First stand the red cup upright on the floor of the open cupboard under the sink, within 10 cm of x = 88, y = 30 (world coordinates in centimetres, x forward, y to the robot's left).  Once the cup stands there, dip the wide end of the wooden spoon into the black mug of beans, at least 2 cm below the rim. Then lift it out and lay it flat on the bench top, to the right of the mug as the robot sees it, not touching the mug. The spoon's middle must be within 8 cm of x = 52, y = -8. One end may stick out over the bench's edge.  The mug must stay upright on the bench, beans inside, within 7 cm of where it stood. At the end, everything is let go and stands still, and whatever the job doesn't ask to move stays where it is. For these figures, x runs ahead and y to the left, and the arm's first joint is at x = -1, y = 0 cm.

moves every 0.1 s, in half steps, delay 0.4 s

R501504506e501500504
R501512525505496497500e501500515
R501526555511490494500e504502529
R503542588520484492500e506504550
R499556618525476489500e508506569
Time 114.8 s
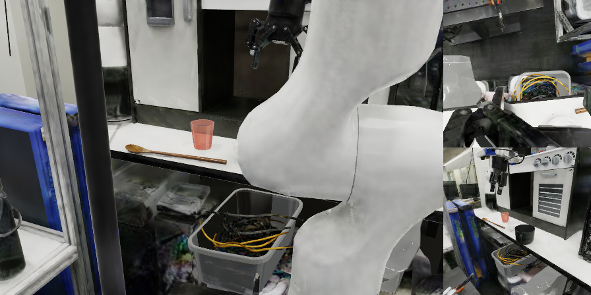C521 R525537461482596481414494551088e531456356

R493568646531468486500e511510588
R483576666536462485500e510516604
R469580682538458485500e509524618
R455582691540454486500e505532626
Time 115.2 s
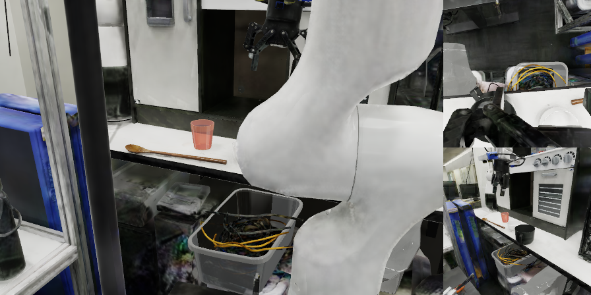C521 R525542471486598489412493546088e531456361

R438582694543450488500e502540631
R423582689545446489500e500548631
R407578677545446491500e497554626
R396574661544446493500e492558619
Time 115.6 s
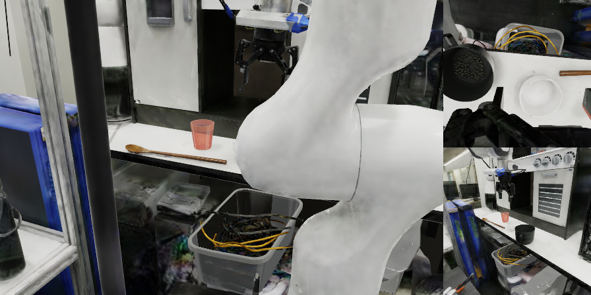C521 R522554494494600507404492528088e532459373

R390566643542448494500e490562610
R389558625540452496500e488562600
R395548603535458497500e488560587
R407538585531464498500e489554573
